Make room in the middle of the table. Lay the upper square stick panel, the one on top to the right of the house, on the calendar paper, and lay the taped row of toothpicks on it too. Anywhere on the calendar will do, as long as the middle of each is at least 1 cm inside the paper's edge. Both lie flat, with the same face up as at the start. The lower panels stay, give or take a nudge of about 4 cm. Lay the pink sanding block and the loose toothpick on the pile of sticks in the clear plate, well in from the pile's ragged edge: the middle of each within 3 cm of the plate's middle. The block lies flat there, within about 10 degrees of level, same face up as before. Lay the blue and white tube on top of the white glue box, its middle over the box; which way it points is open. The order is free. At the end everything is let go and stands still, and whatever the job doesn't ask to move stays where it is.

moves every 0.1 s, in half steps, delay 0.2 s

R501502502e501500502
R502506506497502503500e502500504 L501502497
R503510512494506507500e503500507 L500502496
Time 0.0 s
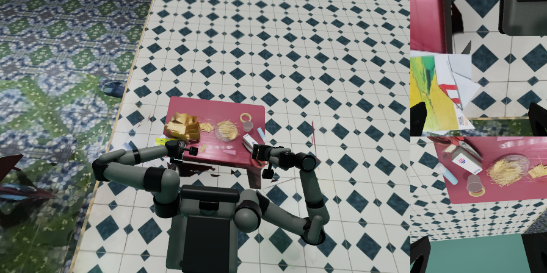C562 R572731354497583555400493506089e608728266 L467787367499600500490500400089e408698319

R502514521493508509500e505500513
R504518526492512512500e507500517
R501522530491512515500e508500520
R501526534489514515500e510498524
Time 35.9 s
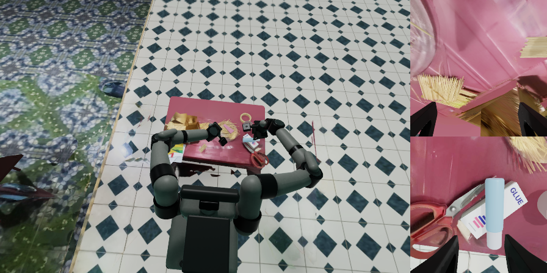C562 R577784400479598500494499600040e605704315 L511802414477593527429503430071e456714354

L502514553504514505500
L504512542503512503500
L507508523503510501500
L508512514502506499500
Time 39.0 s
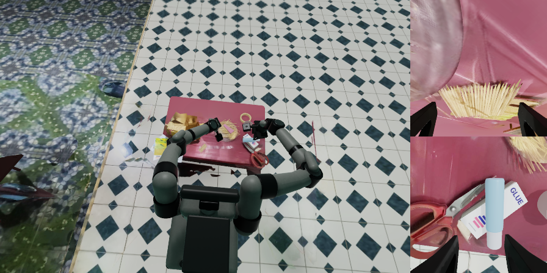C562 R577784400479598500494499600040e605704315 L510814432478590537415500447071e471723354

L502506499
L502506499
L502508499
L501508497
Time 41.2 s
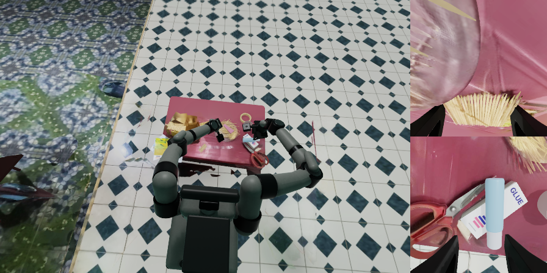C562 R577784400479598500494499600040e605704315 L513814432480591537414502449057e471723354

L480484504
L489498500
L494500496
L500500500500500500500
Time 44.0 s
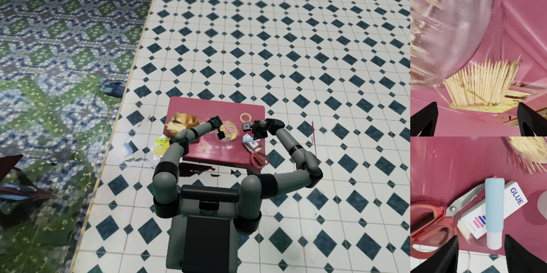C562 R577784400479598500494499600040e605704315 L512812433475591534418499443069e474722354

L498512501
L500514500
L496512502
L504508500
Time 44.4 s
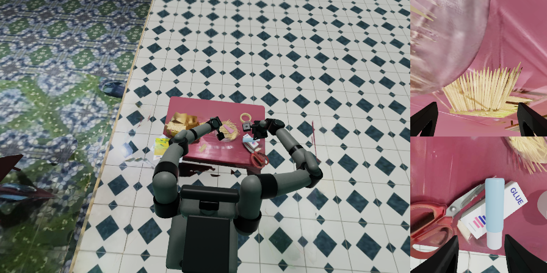C562 R577784400479598500494499600040e605704315 L511813433476591535417499444069e474722354

L505506502
L503506503
L502506504
L500500500500500500500
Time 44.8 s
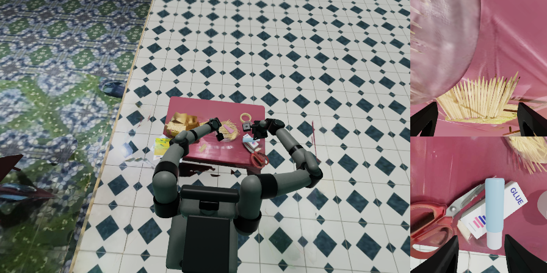C562 R577784400479598500494499600040e605704315 L511815433475590535417499444069e474723354

L500500500
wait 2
L500502500
L500506500
L500506500500500500479
L500504500500500500479
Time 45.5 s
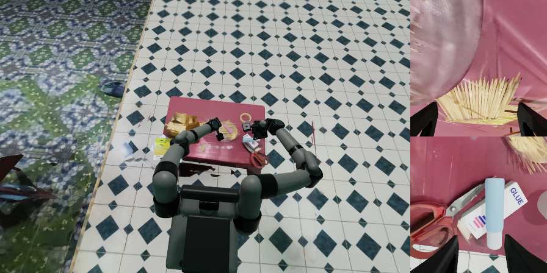C562 R577784400479598500494499600040e605704315 L511815433475590535417499444069e475724354

L497504499500500500489
L496504500500500500495
L496504500500500500495
L497504499500500500495
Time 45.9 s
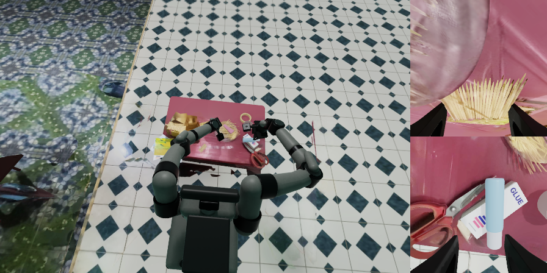C562 R577784400479598500494499600040e605704315 L511815433475590535417499445054e475723354

L491500499500500500505
L486498502
L486496503
L482496503
L484496502
L489496505
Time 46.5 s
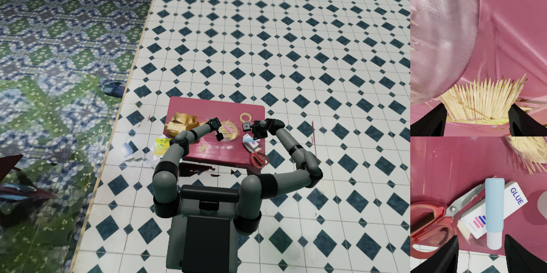C562 R577784400479598500494499600040e605704315 L510815433476591535417499444054e474723354

L495496504
L499496503
L499496503
L499496503
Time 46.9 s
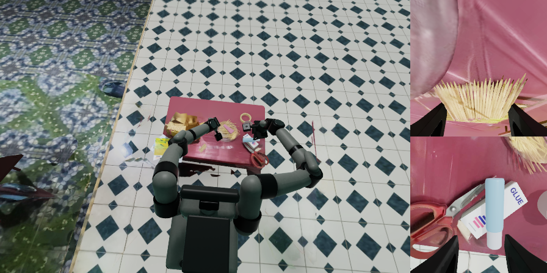C562 R577784400479598500494499600040e605704315 L509815433475591534417498444054e473723354

L499496503
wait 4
L500496500
L498490501501500497500
L498482501
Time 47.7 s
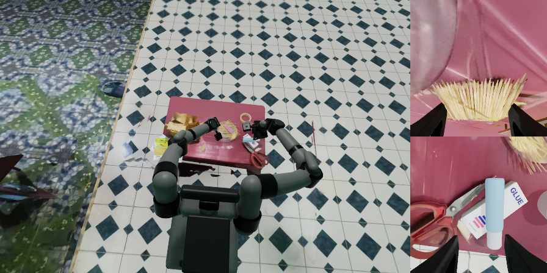C562 R577784400479598500494499600040e605704315 L509815433475591535417498445054e472723354

L495476504
L496470495
L497468486
L501474461501502502500
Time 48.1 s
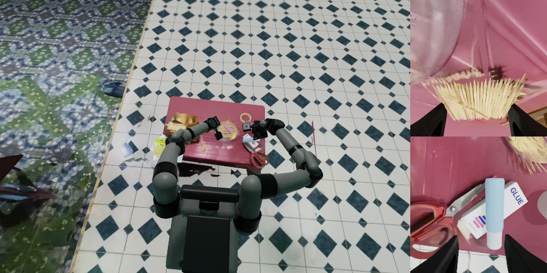C562 R577784400479598500494499600040e605704315 L509811433478591535416501446054e469721355

L503480443501504502500
L499490451
L496488454499504503500
L500482446501504502500
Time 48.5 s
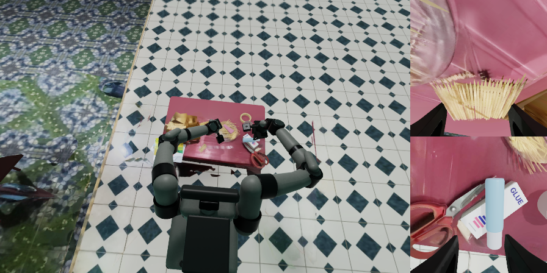C562 R577784400479598500494499600040e605704315 L512807424479591536414501448054e462717354

L510484429499506503500
L504488455
L500486457501504502500
L495486446501504502500
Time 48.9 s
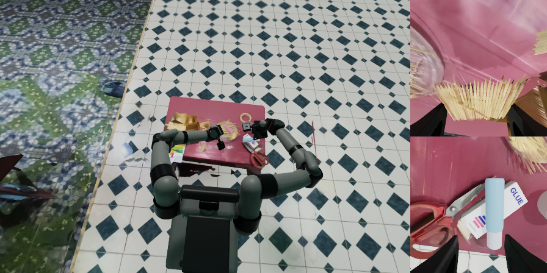C562 R577784400479598500494499600040e605704315 L514804413481591537412501452054e456713353

L499486427499508503500
L499488455
L480490461501506502500
L462490453501508502500
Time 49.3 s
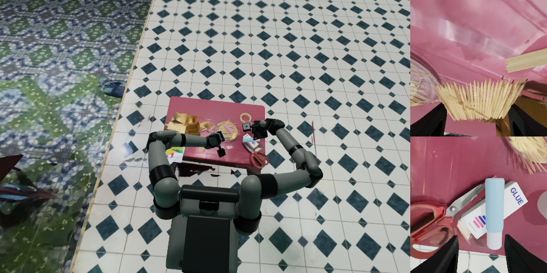C562 R577784400479598500494499600040e605704315 L515802401482591538410501457054e452709352

L456494438501512502500
L474490472502506499500
L463494493502506499500
L444498499504508498500
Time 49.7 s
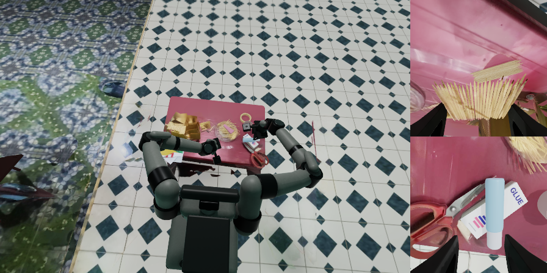C562 R577784400479598500494499600040e605704315 L509801390483591538408499462054e445705350

L422502493503510501500
L446504494501506502500
L452502509503506501500
L446504515504510498500
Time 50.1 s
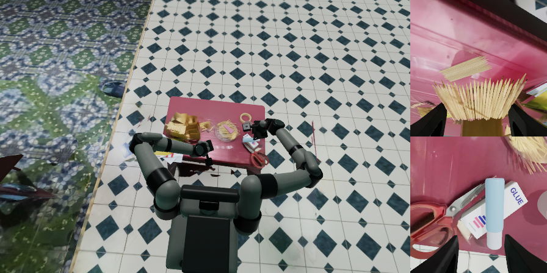C562 R577784400479598500494499600040e605704315 L497801388485591539406499466054e438701346

L424508516502508499500
L440508511
L447504517503504501500
L439506520503508501500
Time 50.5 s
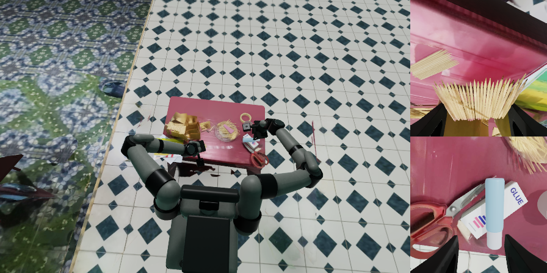C562 R577784400479598500494499600040e605704315 L487803389488591540404500471054e431698341

L419510520503508503500
L434508518
L446506515503504501500
L440506518502508499500
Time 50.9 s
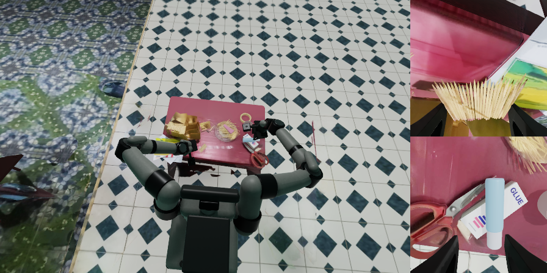C562 R577784400479598500494499600040e605704315 L476804391490591541403500475054e427695337

L419510520501506502500
L435506516
L453522512503504501500
L459540510503508501500
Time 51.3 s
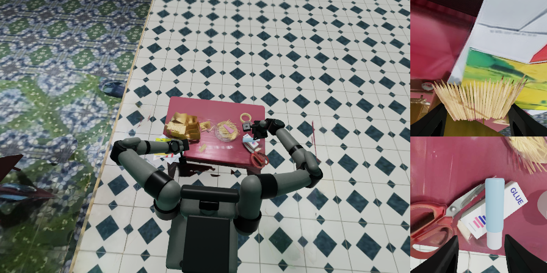C562 R577784400479598500494499600040e605704315 L464806394491591541402501479054e424694334

L461542505
L485532495
L505520502
L504516505
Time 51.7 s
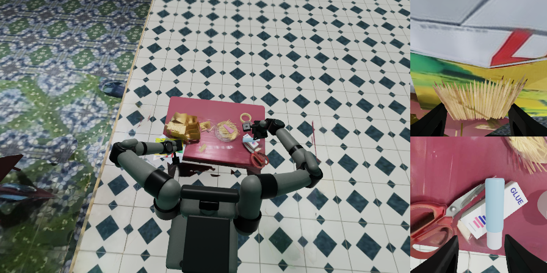C562 R577784400479598500494499600040e605704315 L456811395491590543402500480054e423696334

L502514504
L502506506500502500514
L502502506500502500513
L500500506502500499509
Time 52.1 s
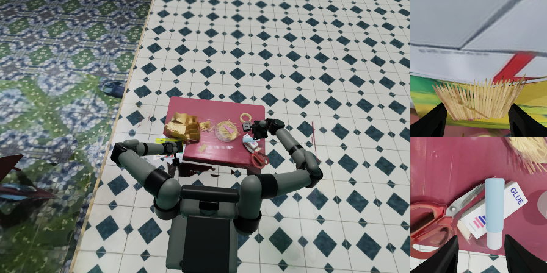C562 R577784400479598500494499600040e605704315 L456814394492591542402500481055e423698335

L501500508
L500500506
L500500506
L504488505
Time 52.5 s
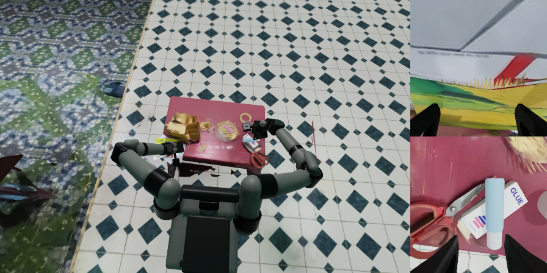C562 R577784400479598500494499600040e605704315 L456814395492591542402500481065e423698335

L503476503
L500452500500500500483
L498432501501500502483
L490452502501498502490
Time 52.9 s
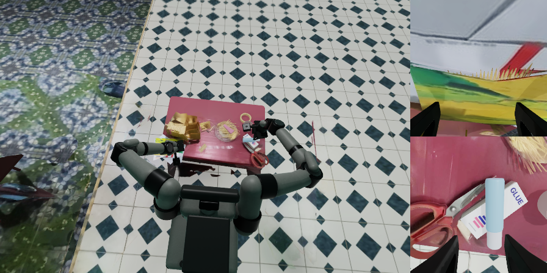C562 R577784400479598500494499600040e605704315 L458812395493590542402501483062e423697334

L489482500
L494502491
L496504491
L496504491
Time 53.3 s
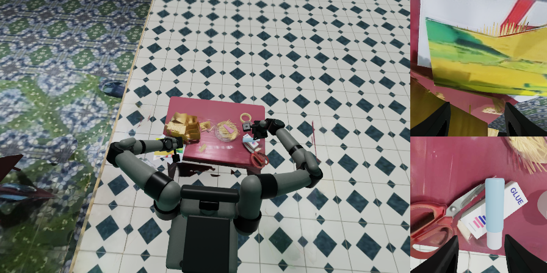C562 R577784400479598500494499600040e605704315 L458804397493589544401501483047e422692332

L496504491
L497504493
L497504493
L498502494
hold
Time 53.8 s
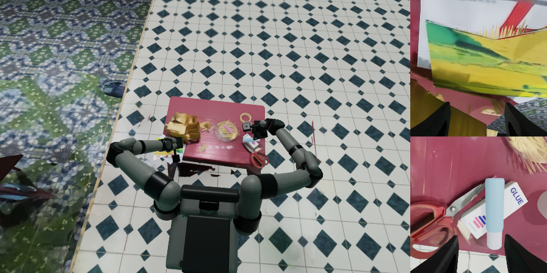C562 R577784400479598500494499600040e605704315 L457804397493590544402501483047e422692331

hold
hold
L512500504500506500500e504502505
L548504511499524498500e511512517
L592510519501548497500e524524531
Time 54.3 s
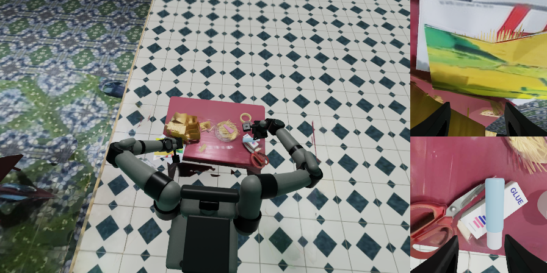C562 R577784400479598500494499600040e605704315 L457804396493590543402501483047e422692332

L635512525501568493500e536534546
L652514514500576494500e544540551
L647518501497578497500e550544549
L633518492496572502500e550544544
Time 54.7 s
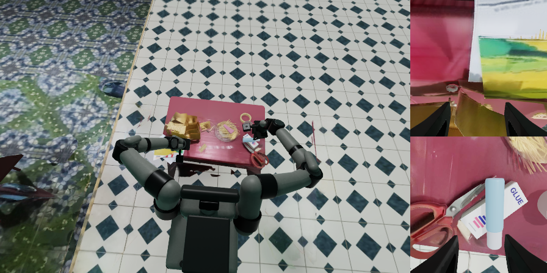C562 R577784400479598500494499600040e605704315 L474807397508591541401501517047e426696337

L608516491497560503500e547542537
L582512490496546502500e539532527
L550508495498528501500e526522517
L522502502500512500500e512510508
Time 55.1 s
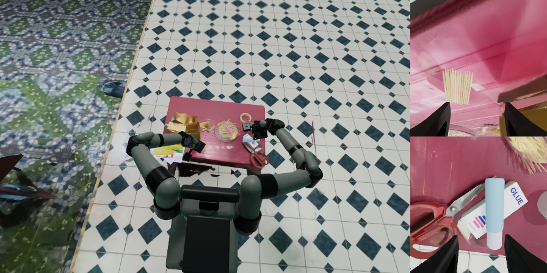C562 R577784400479598500494499600040e605704315 L498810396523592531419500559047e435704345

L509498505
L505496507
L507494506
L507494506
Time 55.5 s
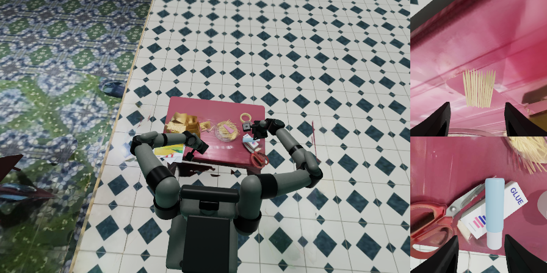C562 R577784400479598500494499600040e605704315 L501811394524593528424500566047e437706347

L505496507
L502498504
hold
hold
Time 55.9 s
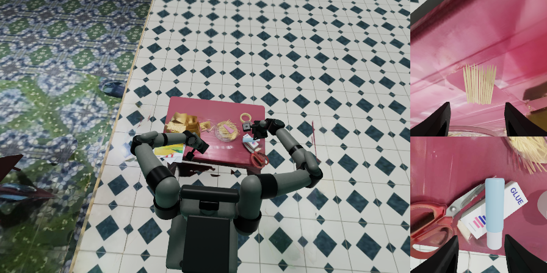C562 R577784400479598500494499600040e605704315 L502811395525592529425500566047e438706347

hold
L500504500
L498508501
L497512499500502500500
L497510499
L498510496
L499512498
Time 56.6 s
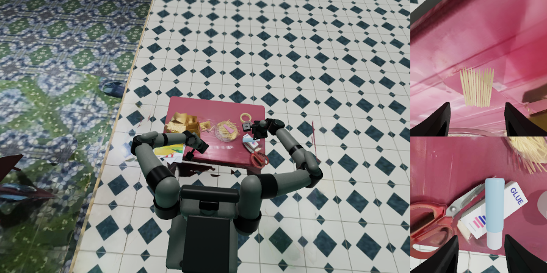C562 R577784400479598500494499600040e605704315 L502812395525592528426500567047e438707347

L499516498
L498512496
L498510496
L499508498
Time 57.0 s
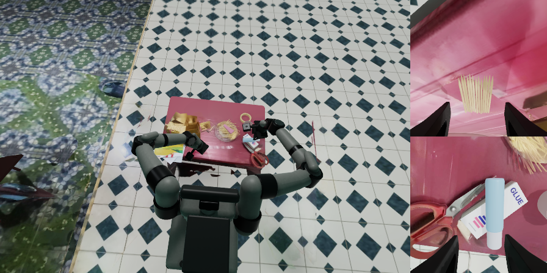C562 R577784400479598500494499600040e605704315 L501814395525593528426500567047e438708347

L499510498
L501510497
L500510500
L500510500
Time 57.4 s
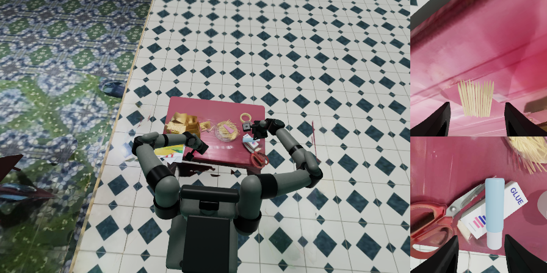C562 R577784400479598500494499600040e605704315 L501815395525593528426500567047e438709347

L499510498
L499510498
L500500500
hold
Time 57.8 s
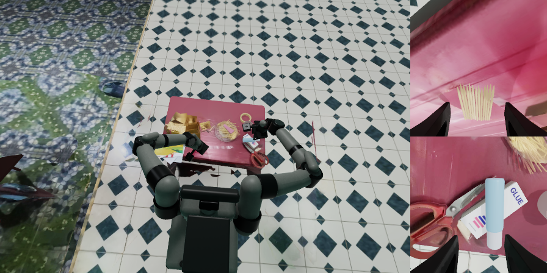C562 R577784400479598500494499600040e605704315 L502815395525593528426500567047e439709347

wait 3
L499502498
L500502500500500500471
L500502500500500500471
L499502498500500500483
